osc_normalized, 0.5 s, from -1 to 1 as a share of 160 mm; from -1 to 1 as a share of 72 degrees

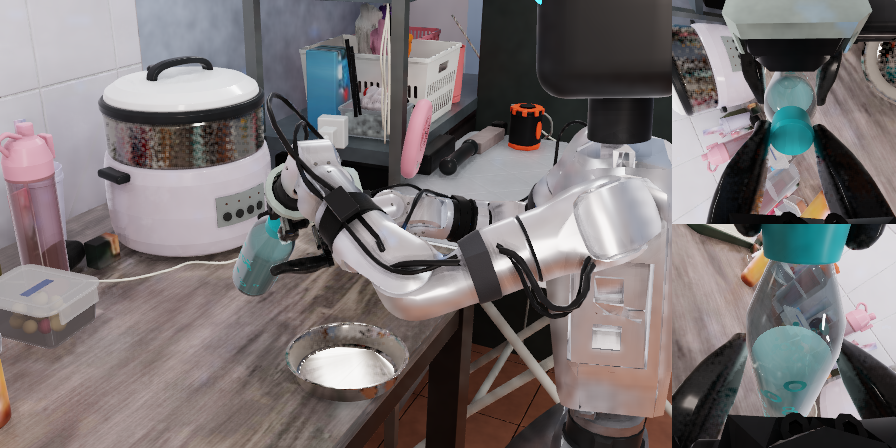R 425 -63 166, 84 52 -14, 44 -52 73, 67. L 393 -18 218, 45 -58 -68, -42 53 -73, 35. Camera 49 831 597, 28 -88 -39, -95 -30 -1

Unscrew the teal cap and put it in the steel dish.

[0.003, -0.004, -0.004, 0.000, 0.000, 0.000, -0.24, -0.008, 0.015, -0.002, -0.303, 0.401, 0.458, 0.65]
